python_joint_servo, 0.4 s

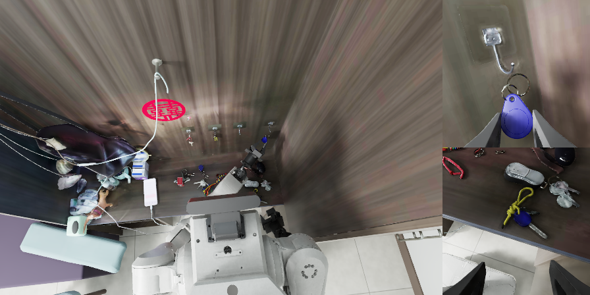R joints 57 0 -9 122 10 -14 25, 208 -232 100, 71 23 -66, 31 -95 0, 59. L joints 11 3 -48 -80 -3 -12 -7, 554 -248 272, 72 -67 15, -64 -74 -20, 29. Camera 35 7 1520, 38 -3 -93, -10 -99 -1
right.servo_j([0.990, 0.005, -0.158, 2.128, 0.171, -0.239, 0.431])
right.gripper.move(0.059)
left.servo_j([0.189, 0.055, -0.846, -1.404, -0.046, -0.215, -0.116])
left.gripper.move(0.029)

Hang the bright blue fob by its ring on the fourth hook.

right.gripper.move(0.060)
left.servo_j([0.214, 0.037, -0.940, -1.383, 0.082, -0.340, -0.348])
left.gripper.move(0.013)
